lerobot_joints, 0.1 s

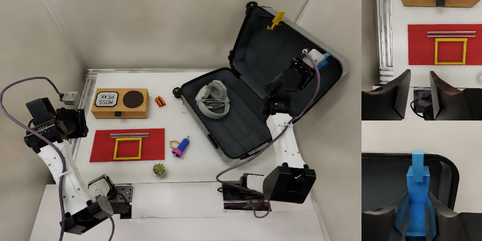R joints -7 71 66 25 53 -17, 332 -486 442, 46 -86 21, -88 -47 0, 28. L joints 30 55 77 -73 18 22, 192 369 279, 67 3 -74, 3 -100 -1, 31. Camera -180 5 950, 52 -2 -86, -2 -100 2
{"right_j1.pos": -7.2, "right_j2.pos": 71.1, "right_j3.pos": 66.1, "right_j4.pos": 25.1, "right_j5.pos": 53.0, "right_j6.pos": -16.8, "right_grip.pos": 32, "left_j1.pos": 30.2, "left_j2.pos": 55.0, "left_j3.pos": 76.6, "left_j4.pos": -73.1, "left_j5.pos": 18.1, "left_j6.pos": 21.8, "left_grip.pos": 36}

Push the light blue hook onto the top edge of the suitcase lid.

{"right_j1.pos": -7.5, "right_j2.pos": 71.5, "right_j3.pos": 69.2, "right_j4.pos": 22.3, "right_j5.pos": 52.6, "right_j6.pos": -16.6, "right_grip.pos": 0, "left_j1.pos": 30.2, "left_j2.pos": 55.0, "left_j3.pos": 76.6, "left_j4.pos": -73.1, "left_j5.pos": 18.1, "left_j6.pos": 21.8, "left_grip.pos": 37}
